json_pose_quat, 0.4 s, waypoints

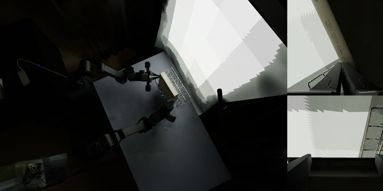R 559 -177 204, 95 32 4, 4 0 -100, 69. L 549 4 184, 88 -45 14, -36 -83 -43, 0. Camera 293 -323 1193, 11 24 -96, 91 -42 -1
{"right": {"position": [0.559, -0.177, 0.204], "rotation": [0.581, -0.566, 0.403, -0.425], "gripper": 0.069}, "left": {"position": [0.549, 0.004, 0.184], "rotation": [0.009, 0.587, -0.293, 0.755], "gripper": 0.000}}

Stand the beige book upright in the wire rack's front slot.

{"right": {"position": [0.554, -0.161, 0.191], "rotation": [0.591, -0.575, 0.389, -0.411]}, "left": {"position": [0.541, -0.010, 0.176], "rotation": [0.021, 0.575, -0.304, 0.759]}}
